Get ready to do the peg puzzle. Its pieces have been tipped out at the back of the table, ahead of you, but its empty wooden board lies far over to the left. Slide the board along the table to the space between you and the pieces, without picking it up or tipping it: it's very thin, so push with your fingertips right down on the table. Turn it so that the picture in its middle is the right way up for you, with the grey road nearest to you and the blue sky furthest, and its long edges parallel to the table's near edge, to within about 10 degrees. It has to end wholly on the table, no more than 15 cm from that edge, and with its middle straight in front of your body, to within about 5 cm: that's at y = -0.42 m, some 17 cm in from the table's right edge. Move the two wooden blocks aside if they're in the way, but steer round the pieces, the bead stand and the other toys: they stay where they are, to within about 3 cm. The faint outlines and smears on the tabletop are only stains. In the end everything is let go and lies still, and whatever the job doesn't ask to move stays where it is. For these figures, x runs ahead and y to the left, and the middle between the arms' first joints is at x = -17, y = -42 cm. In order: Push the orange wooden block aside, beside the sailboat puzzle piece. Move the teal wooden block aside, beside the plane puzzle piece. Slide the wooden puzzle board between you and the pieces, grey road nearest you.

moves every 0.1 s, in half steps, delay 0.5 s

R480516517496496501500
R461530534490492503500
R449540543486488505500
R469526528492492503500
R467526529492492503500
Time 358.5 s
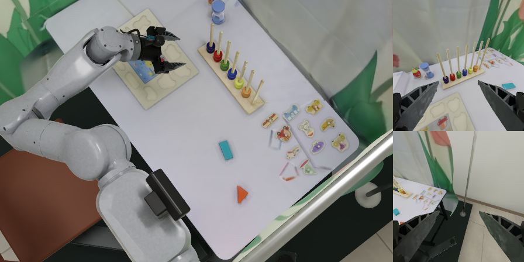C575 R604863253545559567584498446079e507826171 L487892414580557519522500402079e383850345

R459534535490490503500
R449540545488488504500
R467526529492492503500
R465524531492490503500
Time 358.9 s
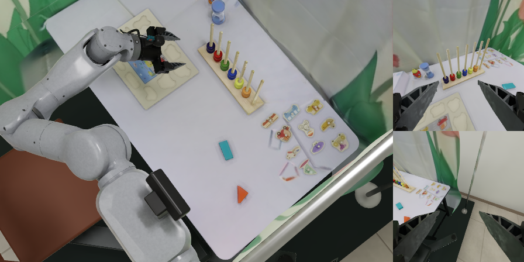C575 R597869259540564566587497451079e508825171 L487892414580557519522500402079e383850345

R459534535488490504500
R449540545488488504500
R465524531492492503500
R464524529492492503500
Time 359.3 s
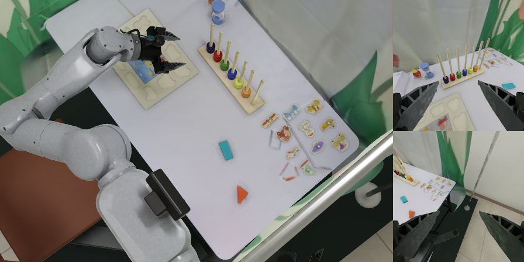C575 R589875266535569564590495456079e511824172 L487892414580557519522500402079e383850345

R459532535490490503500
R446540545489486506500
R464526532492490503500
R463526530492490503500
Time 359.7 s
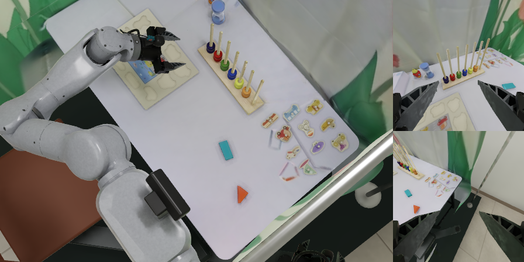C575 R582881273530574560592494462079e516823173 L487892414580557519522500402079e383850345

R457532537488490504500
R446538545486488505500
R464522532492490503500
R465524531492490503500
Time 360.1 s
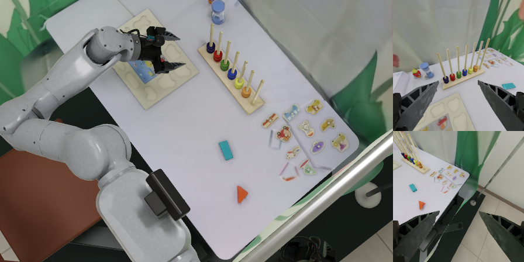C575 R574887279525578557595493468079e523822175 L487892414580557519522500402079e383850345

R460532537490490503500
R448538544488486504500
R463524530492488503500
R464526529491488502500
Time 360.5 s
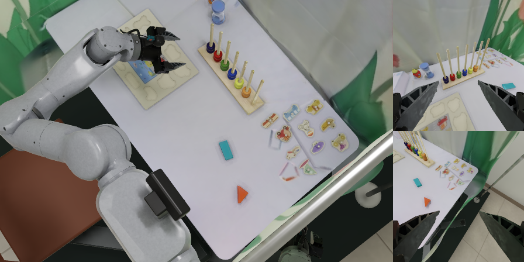C575 R566893286519583553596494474079e533821179 L487892414580557519522500402079e383850345

R461538534490490503500
R449544543488486504500
R466530528491490502500
R466530528491490502500
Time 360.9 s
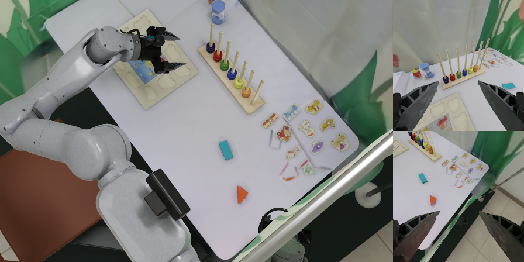C575 R559899292514586548598494481079e545820188 L487892414580557519522500402079e383850345

R462542533490490503500
R454548539488486504500
R469532525492490503500
R470534527492490503500
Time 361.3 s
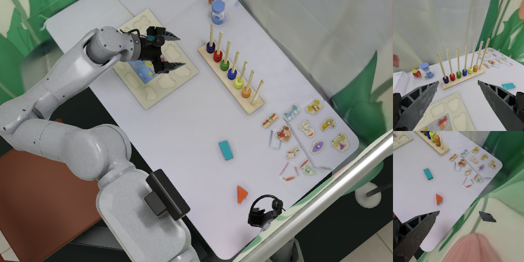C575 R552905299511590543599495487079e557819200 L487892414580557519522500402079e383850345

R469546533490490503500
R463548537490488503500
R472534526492492503500
R480530520494494502500
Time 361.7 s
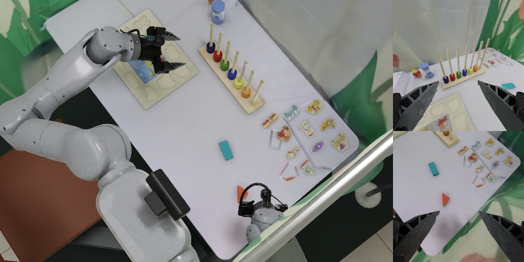C575 R545913305506593537600496494079e565821214 L487892414580557519522500402079e383850345

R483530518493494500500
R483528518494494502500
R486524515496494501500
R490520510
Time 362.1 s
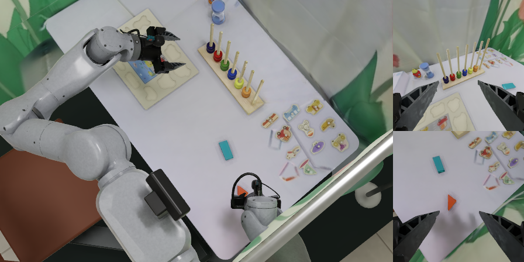C575 R539921310502595531600498499079e569824227 L487892414580557519522500402079e383850345

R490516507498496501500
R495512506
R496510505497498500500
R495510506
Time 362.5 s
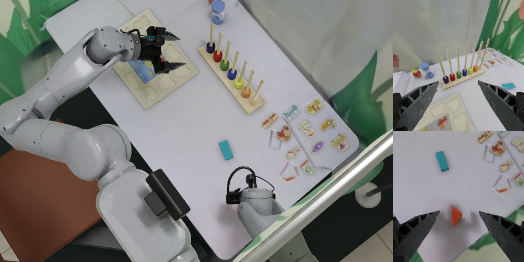C575 R537926313500596527600499503079e570826234 L487892414580557519522500402079e383850345

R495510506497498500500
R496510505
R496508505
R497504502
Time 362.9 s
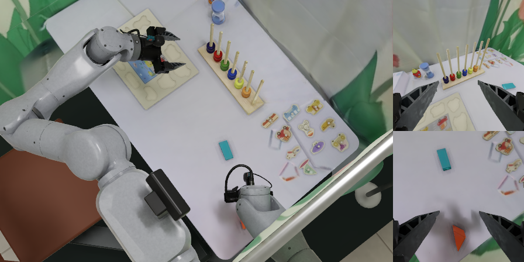C575 R535929314499597526600500505079e570828238 L487892414580557519522500402079e383850345

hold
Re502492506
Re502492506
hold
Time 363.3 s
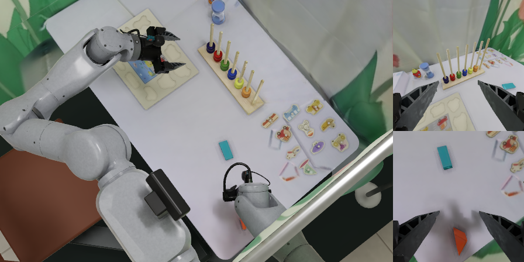C575 R534931315499597524600499506079e570829240 L487892414580557519522500402079e383850345

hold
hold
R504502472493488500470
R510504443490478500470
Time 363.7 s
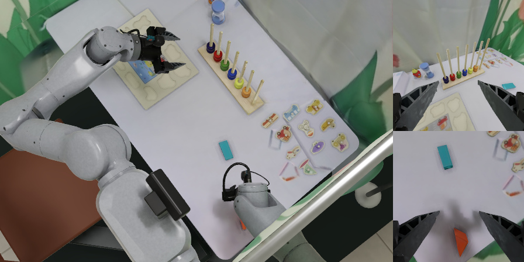C575 R534931315499597525600499506079e570829241 L487892414580557519522500402079e383850345

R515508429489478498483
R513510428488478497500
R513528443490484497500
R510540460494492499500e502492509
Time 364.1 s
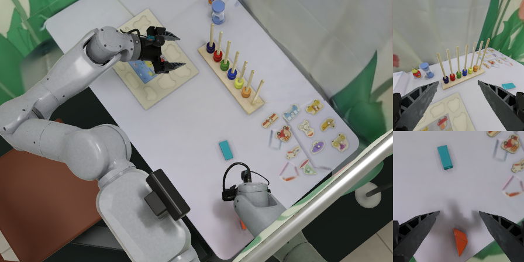C575 R534931313498597523600500510066e570828240 L487892414580557519522500402079e383850345

R505534474e501494514
R503524488
R503520498
R500514497499498498469
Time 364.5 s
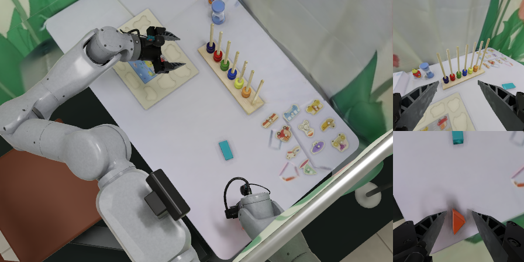C575 R536934301496599515597500526050e570824236 L487892414580557519522500402079e383850345

R498506497498498501469
R499502498498500501482
hold
hold
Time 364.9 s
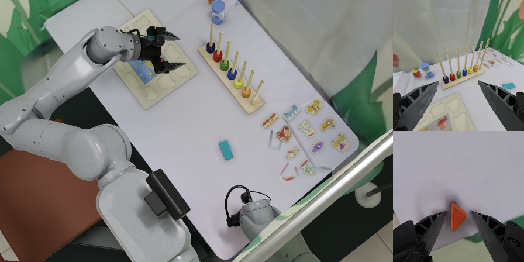C575 R537940297496599514596500527050e570824238 L487892414580557519522500402079e383850345

hold
hold
R500494500
R500486500
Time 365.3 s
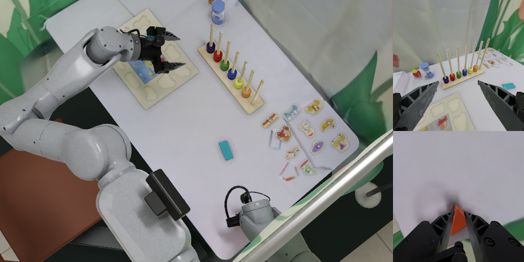C575 R537941297496599513596501527019e570824238 L487892414580557519522500402079e383850345

R502466503
R506452505
R508468507
R504488505
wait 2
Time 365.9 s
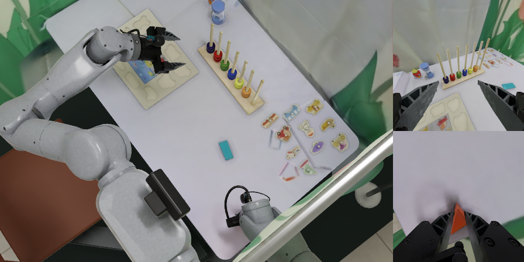C575 R537938297496599512596501527019e570823238 L487892414580557519522500402079e383850345

hold
hold
R499496488502516499500
R496494475503530500500
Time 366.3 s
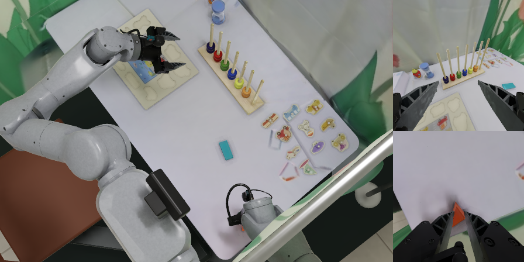C575 R537934297496599513596500527019e570821234 L487892414580557519522500402079e383850345

R491496467504536502500
R491496467503538500500
R488500467501538502500
R488504467502536503500
R490512470502536503500
R491520472501538502500
R492530483501522502500
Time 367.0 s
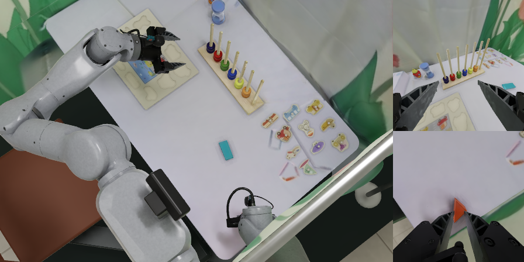C575 R537932292501599516600499503019e569823227 L487892414580557519522500402079e383850345

R491536492
R496532495
R495524496
R500514507
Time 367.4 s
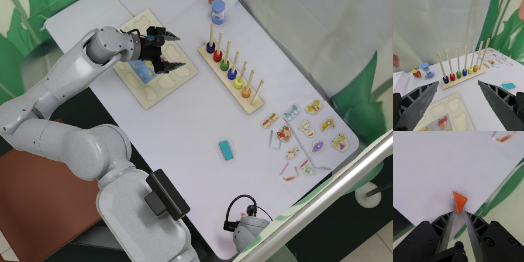C575 R536934287505598517597499475019e567826221 L487892414580557519522500402079e383850345

R503506518
R505502526
R505502526
R507502530500504500500
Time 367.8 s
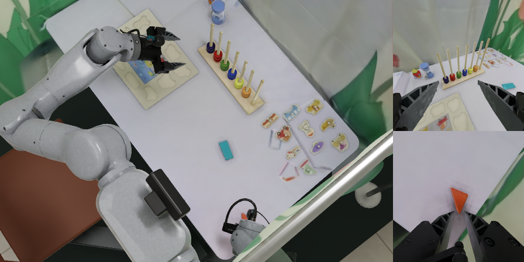C575 R536940286505598517596500473019e567829222 L487892414580557519522500402079e383850345

R508502531500510500500
R510502537500522500500
R510502537500534500500
R513502538500536500500
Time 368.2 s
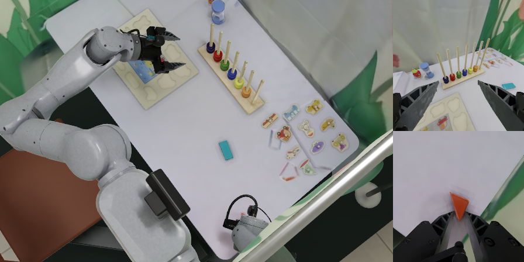C575 R537940290504598517596500473019e568830226 L487892414580557519522500402079e383850345

R513502535500536500500
R519502536502536499500
R519502533500536500500
R523502530500538500500
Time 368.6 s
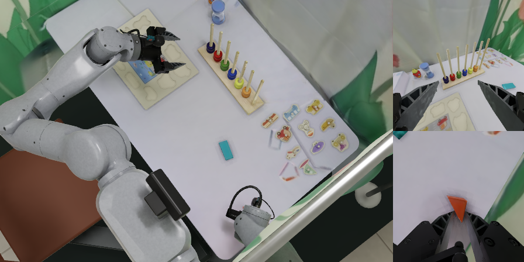C575 R539940297507598516590500457019e568832231 L487892414580557519522500402079e383850345

R524502532502538499500
R526502528500536500500
R528502524501536502500
R539502529500520500500
